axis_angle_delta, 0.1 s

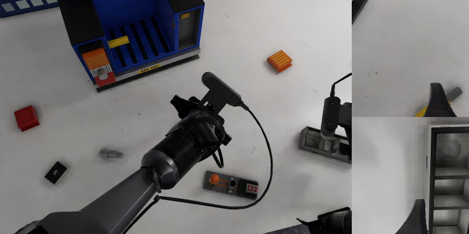R 187 -343 73, 0 0 -100, 86 -52 0, 71. L 312 -54 90, 47 -27 -84, -75 -63 -22, 37. Camera 91 66 683, 36 -9 -93, -24 -97 0

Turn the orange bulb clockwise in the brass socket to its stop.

right position: 0.0 0.0 0.0; gripper: 7.1
left position: -4.1 0.3 -1.1; rotation: 0.41 0.84 0.37 11.8; gripper: 3.7
